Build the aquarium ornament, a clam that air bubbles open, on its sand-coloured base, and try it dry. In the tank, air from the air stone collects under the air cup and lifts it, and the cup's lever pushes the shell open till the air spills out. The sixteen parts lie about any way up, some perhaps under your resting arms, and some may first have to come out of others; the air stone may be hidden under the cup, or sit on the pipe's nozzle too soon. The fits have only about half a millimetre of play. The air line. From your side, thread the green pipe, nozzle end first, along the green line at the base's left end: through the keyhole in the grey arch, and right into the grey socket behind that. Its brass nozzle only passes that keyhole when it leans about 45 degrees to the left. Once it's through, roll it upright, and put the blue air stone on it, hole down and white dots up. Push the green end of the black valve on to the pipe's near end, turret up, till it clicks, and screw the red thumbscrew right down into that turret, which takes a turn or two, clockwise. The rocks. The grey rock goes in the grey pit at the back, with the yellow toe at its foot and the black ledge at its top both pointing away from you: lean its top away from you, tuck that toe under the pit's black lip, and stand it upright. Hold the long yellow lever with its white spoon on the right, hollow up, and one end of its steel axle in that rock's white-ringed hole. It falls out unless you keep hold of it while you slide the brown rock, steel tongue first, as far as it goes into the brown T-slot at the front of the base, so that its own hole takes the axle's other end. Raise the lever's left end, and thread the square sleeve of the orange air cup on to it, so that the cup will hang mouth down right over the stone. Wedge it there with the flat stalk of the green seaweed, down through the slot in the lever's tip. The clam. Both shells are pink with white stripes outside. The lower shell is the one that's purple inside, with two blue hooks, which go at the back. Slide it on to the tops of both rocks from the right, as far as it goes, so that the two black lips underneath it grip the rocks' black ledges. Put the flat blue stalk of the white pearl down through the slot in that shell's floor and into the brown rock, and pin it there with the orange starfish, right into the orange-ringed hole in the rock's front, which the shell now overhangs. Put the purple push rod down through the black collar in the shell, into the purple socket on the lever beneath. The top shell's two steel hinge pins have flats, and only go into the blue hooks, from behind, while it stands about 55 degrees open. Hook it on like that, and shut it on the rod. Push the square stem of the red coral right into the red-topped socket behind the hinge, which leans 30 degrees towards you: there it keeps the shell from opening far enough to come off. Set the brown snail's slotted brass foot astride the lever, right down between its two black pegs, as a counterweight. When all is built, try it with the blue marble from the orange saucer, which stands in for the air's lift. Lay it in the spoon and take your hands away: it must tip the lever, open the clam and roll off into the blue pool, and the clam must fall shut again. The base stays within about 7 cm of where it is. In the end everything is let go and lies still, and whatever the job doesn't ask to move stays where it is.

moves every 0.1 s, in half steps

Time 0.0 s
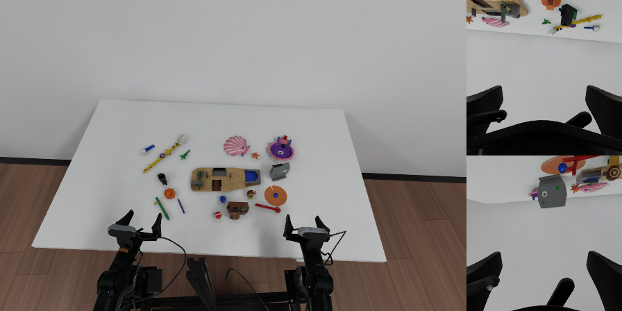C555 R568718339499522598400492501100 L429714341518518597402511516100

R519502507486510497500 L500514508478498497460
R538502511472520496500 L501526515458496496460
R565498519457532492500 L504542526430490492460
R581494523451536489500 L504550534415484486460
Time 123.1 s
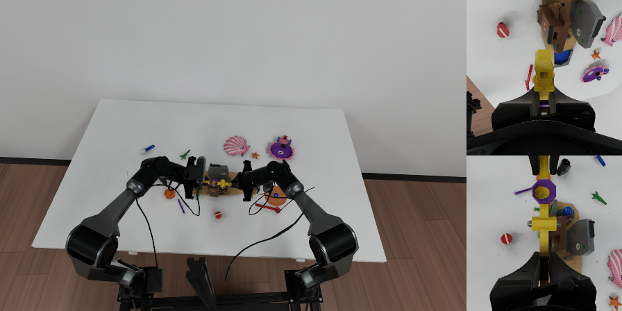C555 R506712367443579523502473596010 L481704366558579522502472596016

L500500500500500500511
R496498499 L499504498
R494496501 L501506496
R496496501 L501504496
R496496501 L500504498
R496496501 L499504498
R496496501 L499504498
R496496501 L500504498
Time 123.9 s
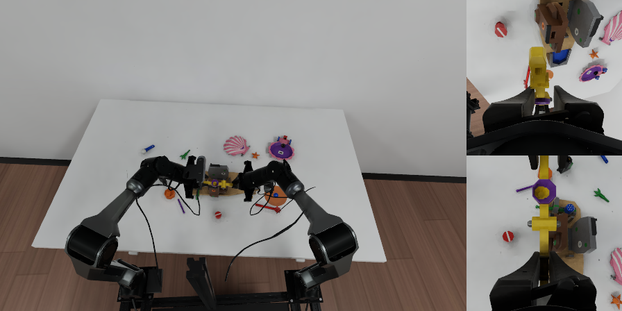C555 R506712367443580522501474597010 L481704367558579522501472596022

R496498501 L500504498
L500504498
L499504498
hold
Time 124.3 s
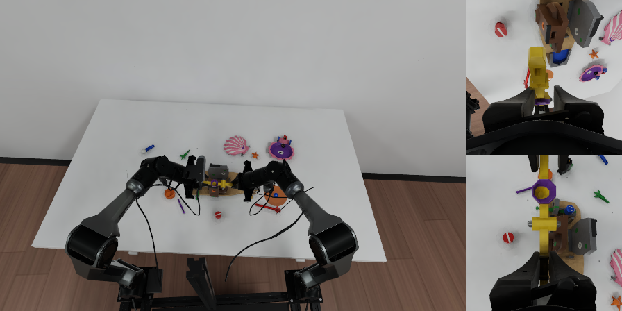C555 R506712367443579522501474597010 L481704367558579522501472596022

hold
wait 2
R503516530497502493491 L479476493
R505534557493504486491 L458450486498498501500
R508558590489508477491 L429456479496474501500
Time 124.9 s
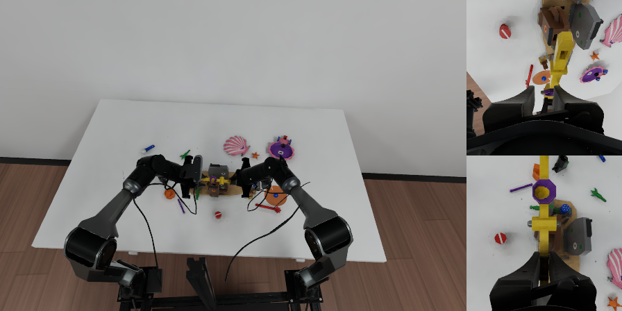C555 R505715373445581522502475597010 L477701365557579521500474597022

R512574606486508470491 L409474477496450501500
R513576604489508469491 L396508480494426499500
R511572591490506471491 L389532482495414497500
R514566561490506479491 L384540485498408491500
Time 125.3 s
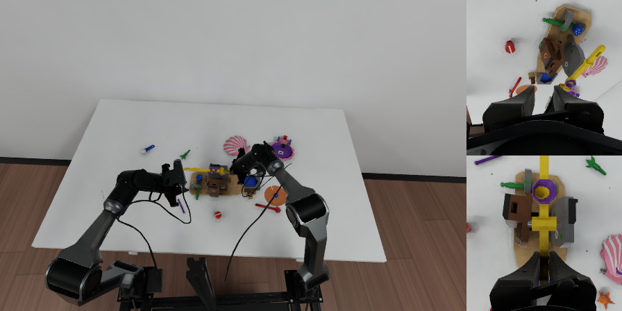C555 R505727390459589520503479598010 L461703359546581537465479591022

R515562534489504487491 L384540487503408488500
R514542511490502491491 L384538487510408484500
R514520503493500494491 L384536485515408481500
R513504499 L385534483520410478500
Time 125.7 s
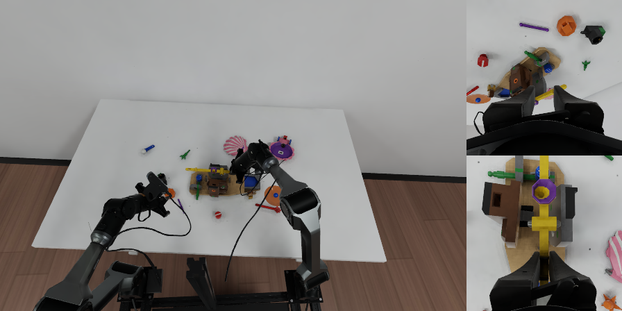C555 R505733394461591517504483598010 L442711355527577557423482561022

R513500499 L385532483522412474500
R513500497 L389530484527416473500
R513500497 L393528483529418472500
R511500498 L407522484529428474500
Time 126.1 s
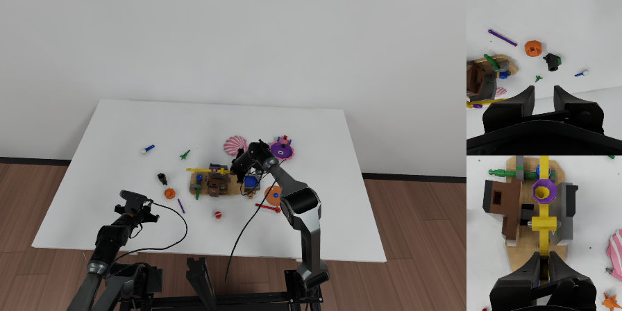C555 R505733394462591517503483599010 L424718350506567574402490517022

R508500500 L419516487528438476500
R504498501 L450502494522462487500
L475492502516482493500
L490486506510494500500
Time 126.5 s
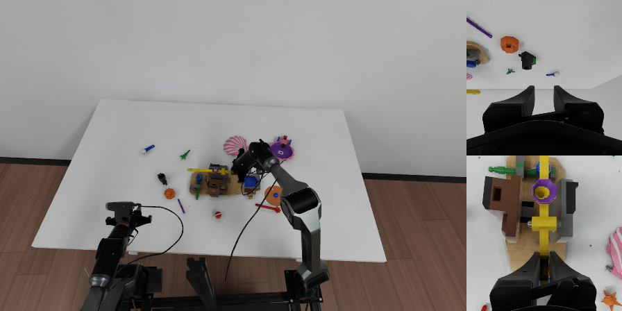C555 R506733394463591516503484599010 L417721348494561579400498495022

L496486507508498502500
L499488506506500501500
L499488506506500501500
L503490507
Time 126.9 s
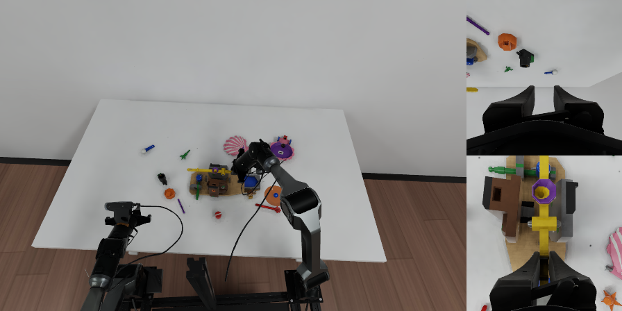C555 R506733394463591516503484599010 L416720349493560580400498493022

L501492504
L501494502
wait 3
R499518498494500501491
R499536498488500499491
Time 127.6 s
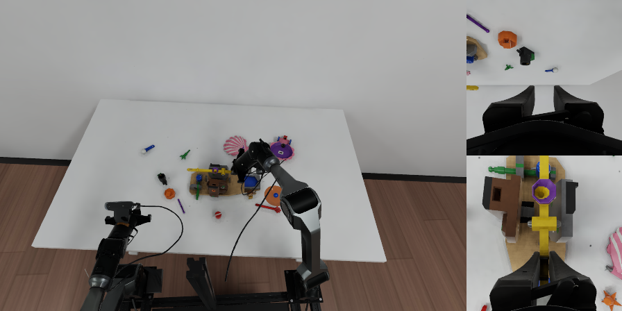C555 R506734394463592516503484599010 L416719349493559581400497494022

R499552498484500500491
R499556496482500500491
R499540496485500503491
R495532495487498503491
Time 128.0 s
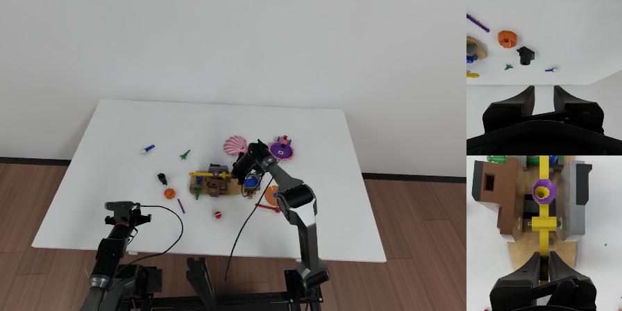C555 R507741393464593508504493600010 L416719349493559581400497494022

R495526497489498502491
R495526497491498502491
R495526495491498502491
R495522495491500502491
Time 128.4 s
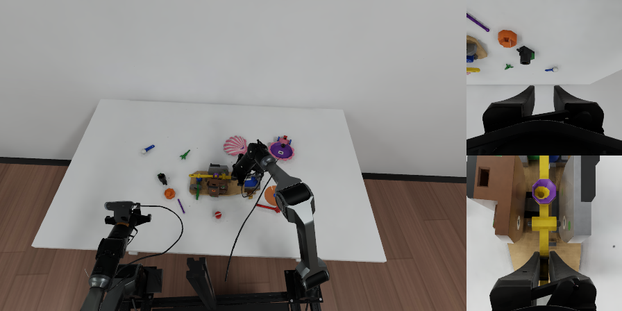C555 R507745393464593504503497600010 L416719349493559581400498494022

R496518499495500503491
R497518505
R496518507
R496514507
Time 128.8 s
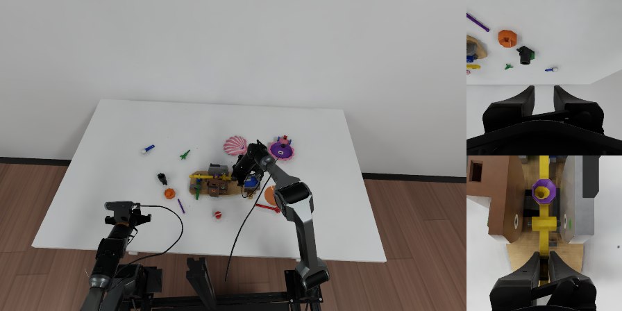C555 R507747394464593503503498600010 L416719349493559581400498494022

R495508505
R495504503
R496504501
R496504501
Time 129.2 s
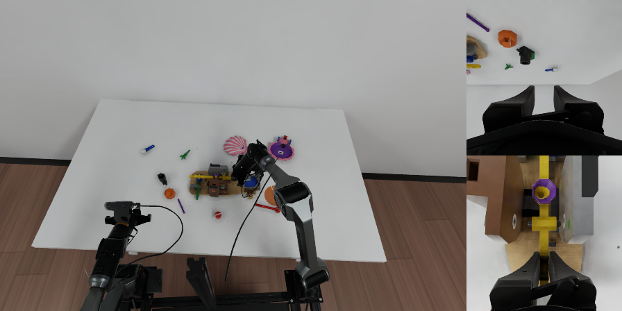C555 R507748394464593503503499600010 L416719349493559581400498494022

R496504501
R496504499
R498504500
hold
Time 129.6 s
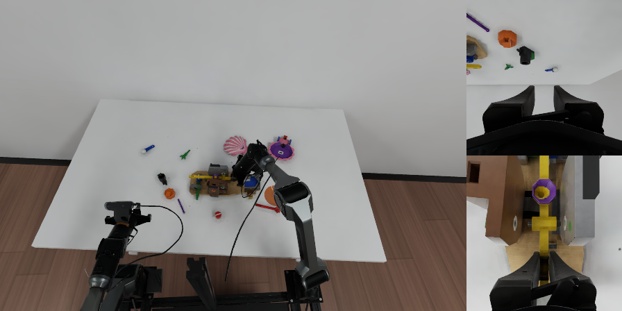C555 R506748394463593502503499600010 L416719349493559581400498494022

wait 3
R498500500
R494498499
R497500503
R500500508
R502500511
R501496513
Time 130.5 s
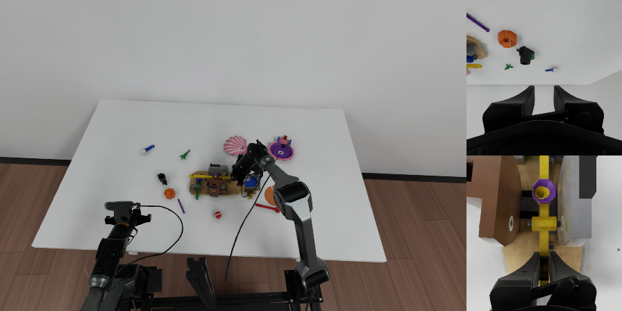C555 R506749395463593502503499600010 L416719349493559581400498494022

R502498511
R498500508
hold
hold
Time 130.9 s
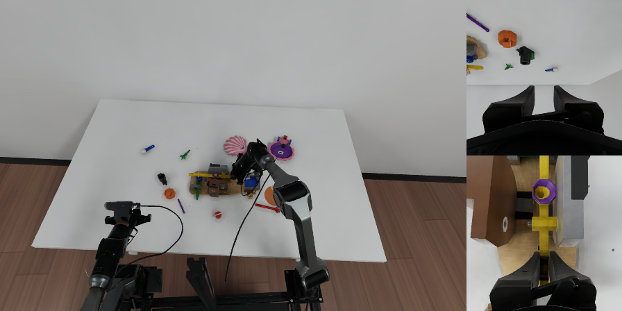C555 R506748397462593503503498600010 L416719349493559581400498494022

hold
hold
hold
hold
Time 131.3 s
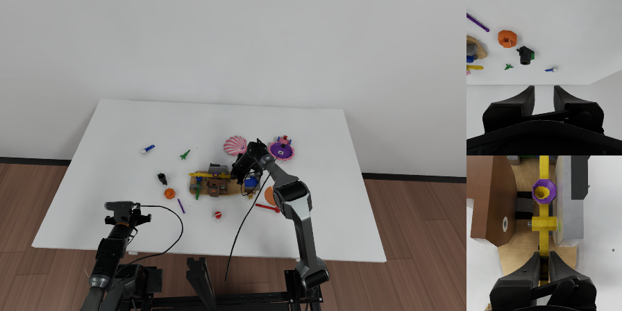C555 R506748397462593503503498600010 L416719349493559581400497494022

hold
L527506508493516504492
L556512515485534511492
L589520523477552521487
L607528527472562530490
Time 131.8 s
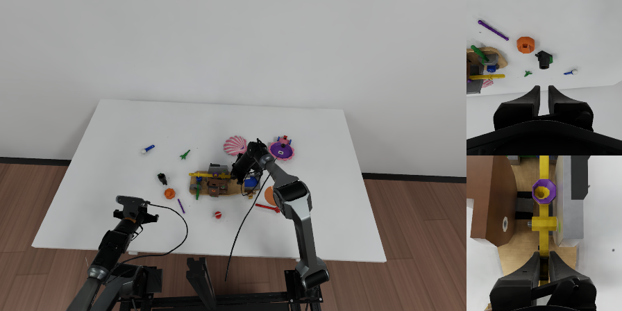C555 R506748397462593503503499600010 L426720352506565576402491515006

L618536530472564539500
L624540531475564545500
L626546534480560549500
L626550534488556553500
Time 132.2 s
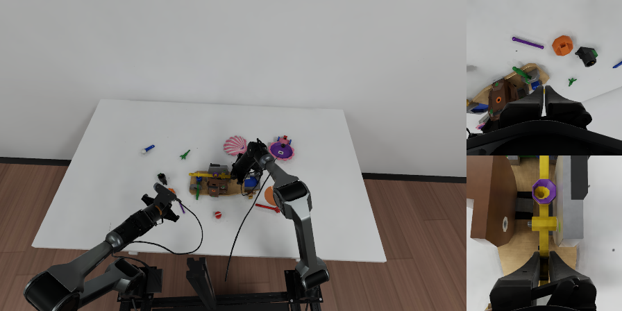C555 R506748397462593503503499600010 L448726357514577562419473552002

L627556536496550551500
L627560538503546550500
L627560538510542545500
L627562538515540542500
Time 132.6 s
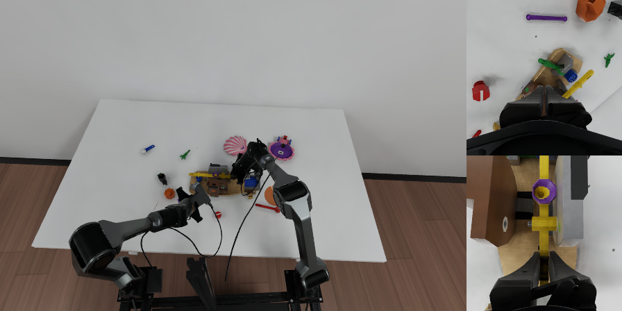C555 R506748397462593503503499600010 L468735363510580559443456569002

L608562538517532533500
L589562540516524526500
L550558542511512515500
L520556548506504508500
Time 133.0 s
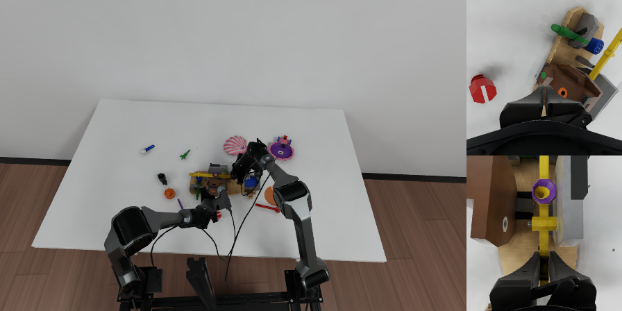C555 R506748397462593502503499600010 L486746370509576564464443573002

L500538533
L495522519
L494510509
L493508504
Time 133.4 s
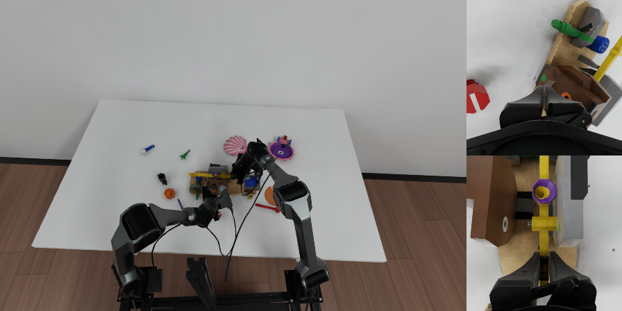C555 R506748397462593502503499600010 L486749372509575565464442573002

L491508504
L493508503
L496506501
L496504499
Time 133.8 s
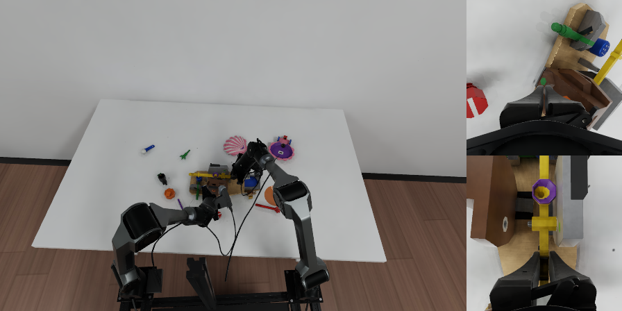C555 R506748397463593502503499600010 L486749373509576565464442573002

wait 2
L499502504
L498502510
L499502514
L502498517
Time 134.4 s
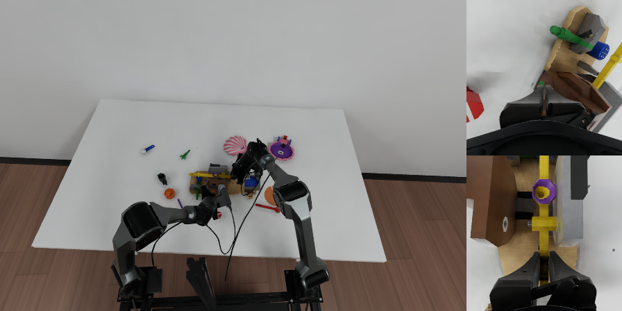C555 R506748397463593502503499600010 L485750374508576564463442573002

L506496520
L505496522
L503496521
L504498519
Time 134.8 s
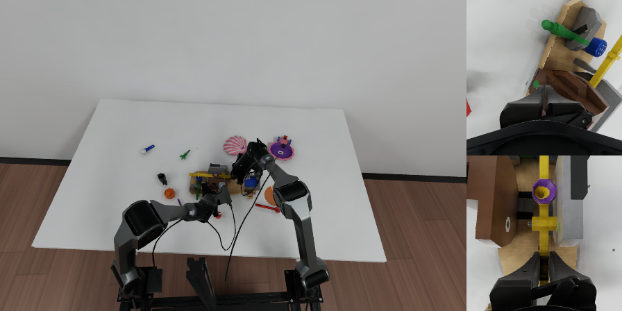C555 R506748397463593502503499600010 L485750377509576564464442573001

L503498521
L503496523
L500496518
L500496516
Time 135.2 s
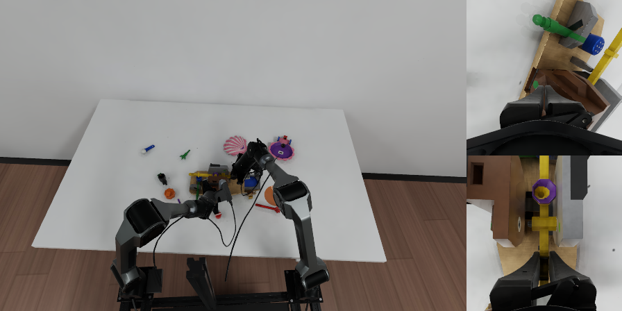C555 R506748397463593502503499600010 L486750380509576564465442573001

L500496516
L501496515
L500496516
L502498519
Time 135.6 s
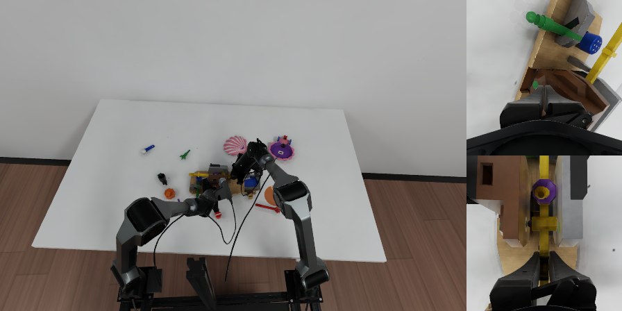C555 R506748397463593502503499600010 L486750381509576565465442573001

L500498516
L502496511
L500496508
L500496508
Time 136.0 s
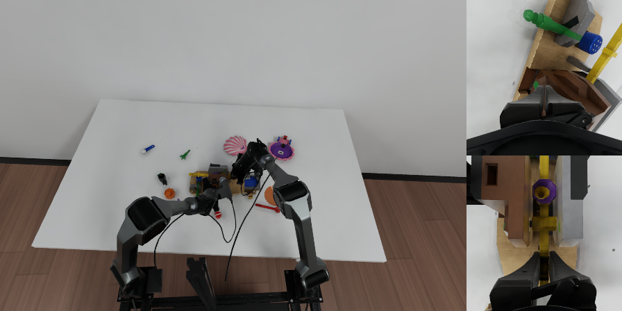C555 R506748397463593502503499600010 L486750383509576564465442574001

L500494508
L500494508
L499496506
L499494506
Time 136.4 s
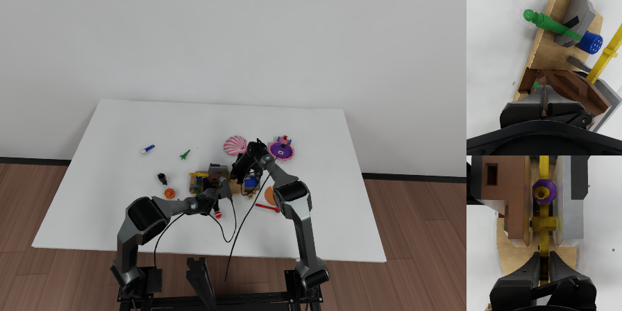C555 R506748397463593503503499600010 L486750383509576564465442574001

L499494506
L499496506
R500500498502500500514 L499496506
R500500498502500500509 L499496506
R500500498500500500506 L499496504
R501496502
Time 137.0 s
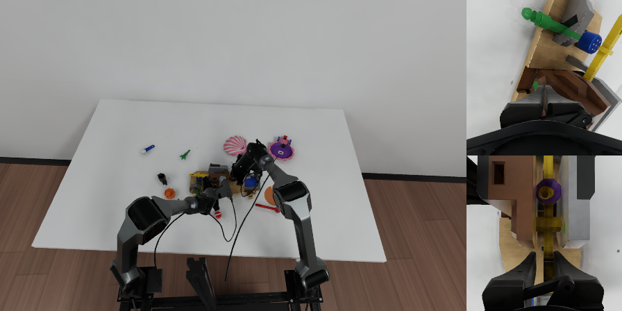C555 R506749396463593501503500600019 L486750383509576564464442574001

R503494505
R503494505
R503494505
R503494505
R503496505
R501496502
R501496502
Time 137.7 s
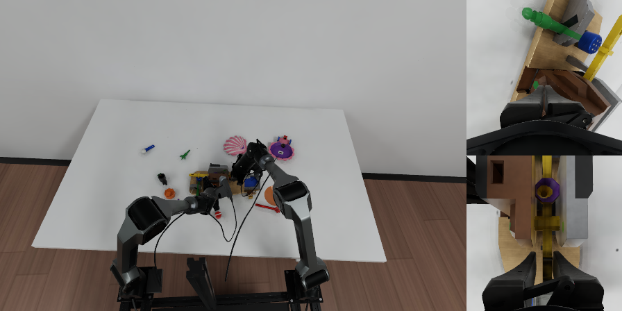C555 R506749396463593502503499600019 L486750383509576564464442573001

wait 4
R513468497 L497476469
R529438492 L492456437498498500500
R560434471512482491500 L468440437483480467500
R586448448523466483500 L452444441464466434500
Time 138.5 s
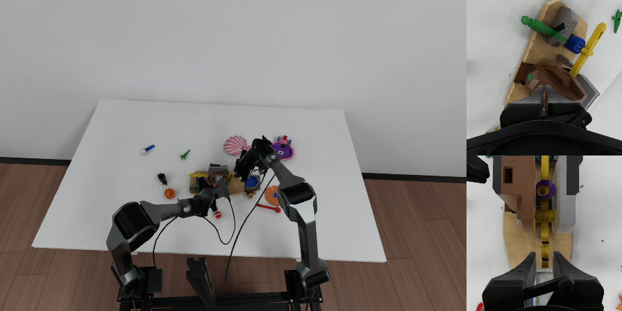C555 R512739394464593505499494600019 L482741379510576564454447571001

R605470428533450475500 L447464453457452406540
R612482424537444472500 L457480457461450396540
R577492452527460480500 L481494467475464422540
R577492452527460480500 L477492486492460430530
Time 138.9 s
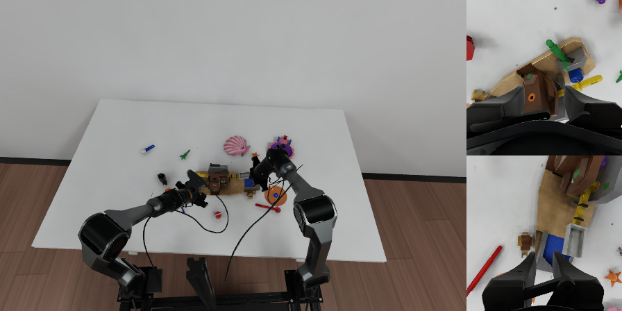C555 R527735383473595513472479594019 L472737373530579554419491558053

R585490444532456477500 L464486504502448431517
R605486428538446468500 L450490511508440438505
R575490454528462476500 L458494513510450457500
R575488454531462474500 L440498521515446471500
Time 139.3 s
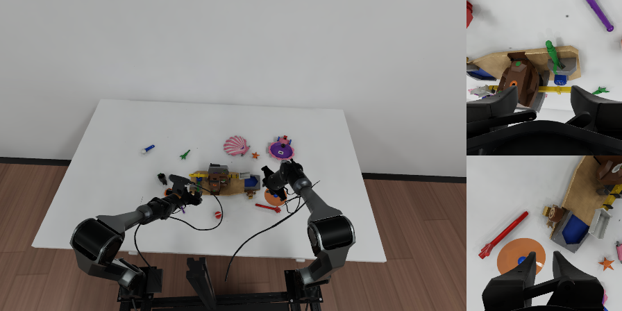C555 R540732374480595523449469580019 L466737374535570563407515535063

R585486446536460469500 L418512518516438483500
R602482432542452461500 L398526515516428492500
R609478431546452453500 L389546507510426511500
R608476433549456450500 L390564497504430526500
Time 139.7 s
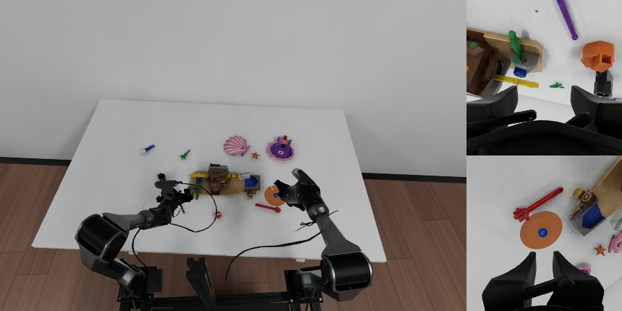C555 R557727362491590543425465556019 L450741377510563577402519497063

R608476435548462444500 L404572490498442536500
R608474435549466440500 L415574484492452541500
R603476438544476434500 L439564496493470531500
R599478439541482432500 L459552515497484520500
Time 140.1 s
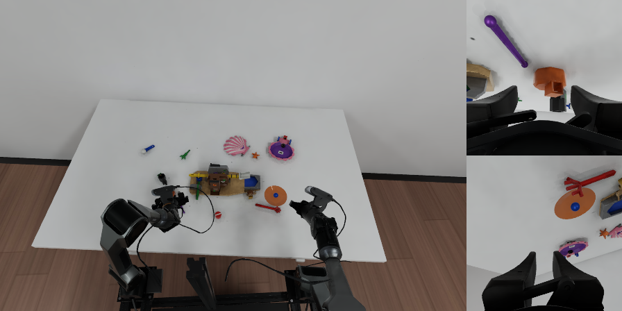C555 R575723351509575566408481534019 L439753376482566573404502473063

R587480446534492436500 L476530515504494511500
R575480452529494439500 L486512509504496507500
R545486474518498459500 L491500504505498505500
R521494489507498477500 L489496502505498505500
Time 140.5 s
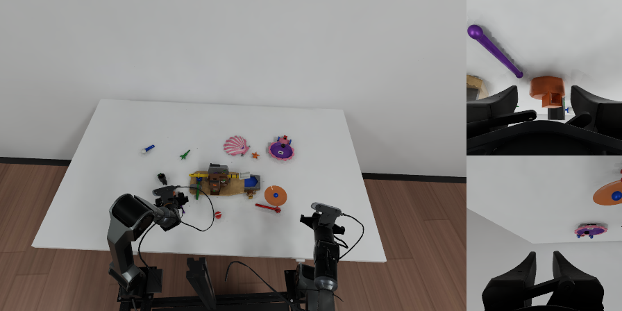C555 R586719343527559576405503531019 L438756378480566573404501472063

R506500499502498492500 L490496500505498505500
L490498500503498507500
R499504504 L492500498503498507500
R497502503 L493500496
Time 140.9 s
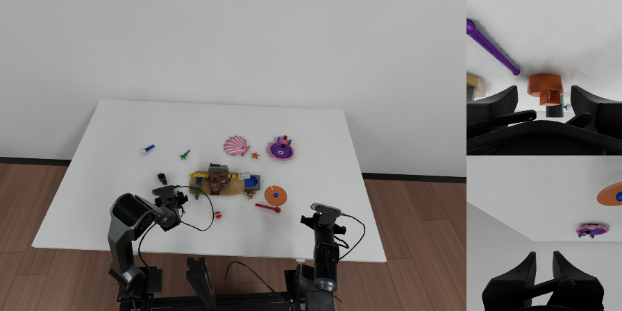C555 R586719343528557577405506530019 L437755378479564574404501472063

R499502504 L495500497
R500504502 L499502496
R500504500 L501502496
R500504500 L501502496
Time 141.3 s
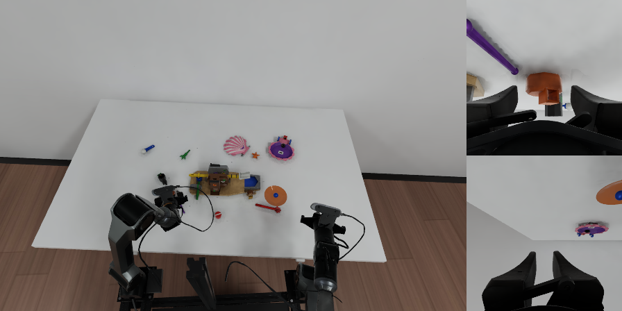C555 R586719343528557577405506530019 L437755378477563574404500471063

L499502496
hold
hold
hold
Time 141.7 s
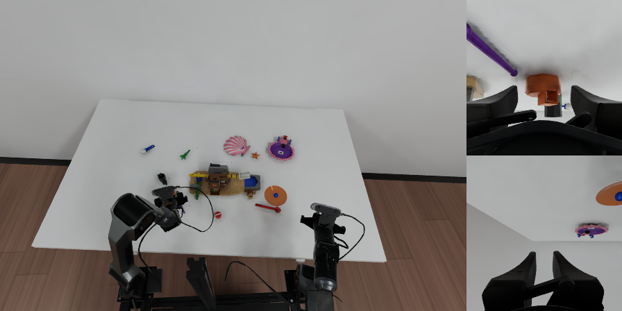C555 R586719343527557577405505530019 L437756378477564574404499471063

hold
L499506506500506500500
L497510512500508500500
L499512514500510498500
L496512516500510498500
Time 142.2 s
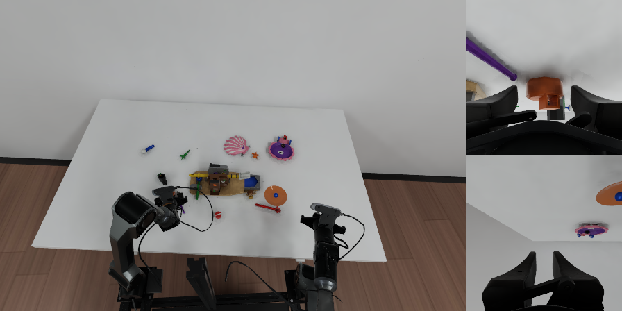C555 R586719343527557577405505530019 L437757379480564574403499476063

L496512516500510498500
L496512516500510498500
L496510516500508498500
L496506509
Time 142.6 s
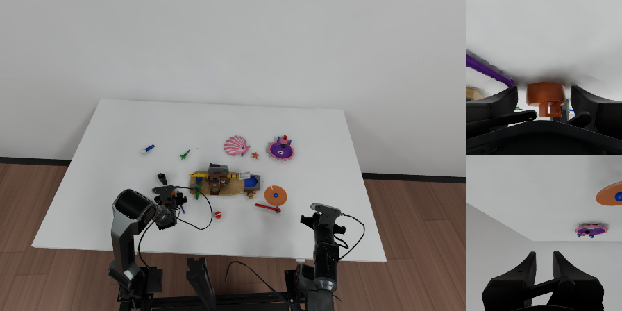C555 R586719343527557577405505530019 L437759381484564575402499480063

L497502505
L497500503500500498495
L497500503500500498495
L497500503500500500491
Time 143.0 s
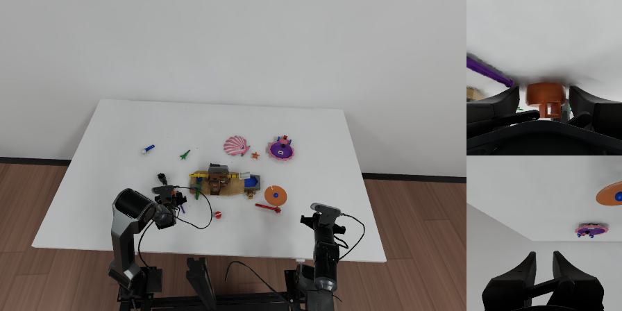C555 R586719343527557577405505530019 L436759381485564575402499482058

L498500501500500500491
L498500501500500500491
L498500501500500500491
L500500500500500500491
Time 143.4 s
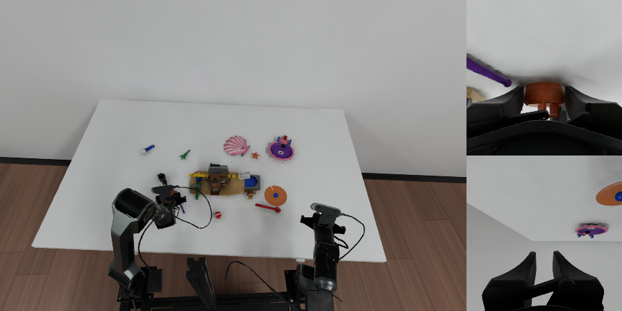C555 R586719343527557577405505530019 L436759381485564575402499481048

L500500500500500500491
L502500500500500500495
L500500500500500500495
L500500500500500500495
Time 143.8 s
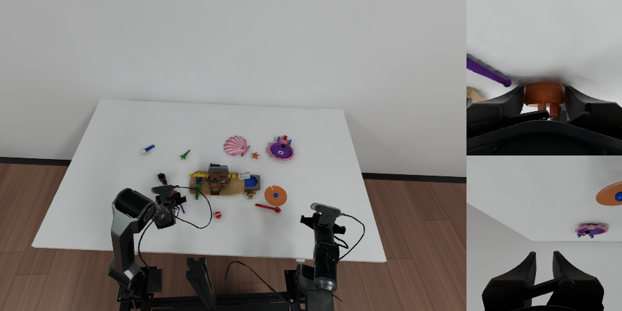C555 R586719343527557577405505530019 L436759382485564575402499481048

L500500500500500500506
hold
hold
L503472505496506501500
L504442509489510504500
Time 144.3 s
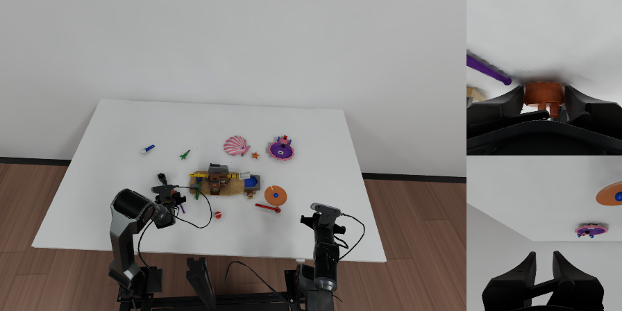C555 R586719343527557577405505530019 L436758381486565575401499483048

L515440522473538508500
L524454537458560511500
L537472542457586508500
L543480537462592503500
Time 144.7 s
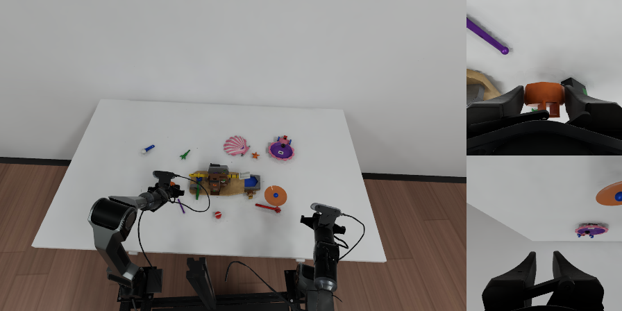C555 R586719343527557577405505530019 L438752387504579561401494514048

L539482526478574497500
L539482526492582492500
L541482534499592485500
L543478543512604476500
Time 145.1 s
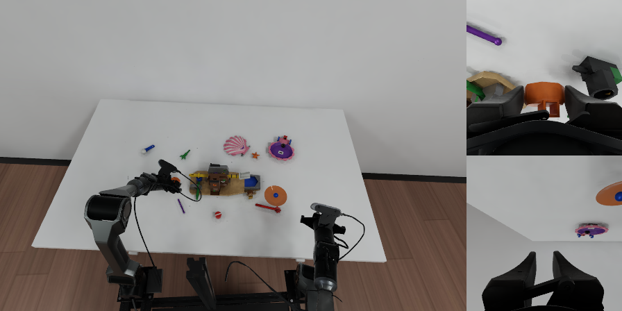C555 R586719343527557577405505530019 L442751391526584548414498550048

L543476543519606470500
L539482534527594465500
L536484529531584464500
L539500517525558471500
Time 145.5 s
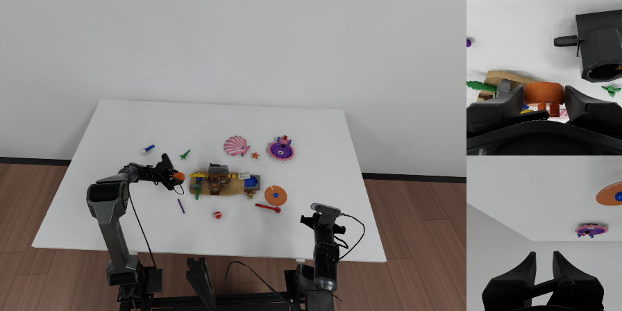C555 R586719343527557577405505530019 L447752398564571530455502589048

L543512510519536480500
L532508505511516488500
L521496505506508491500
L517484506506506493500
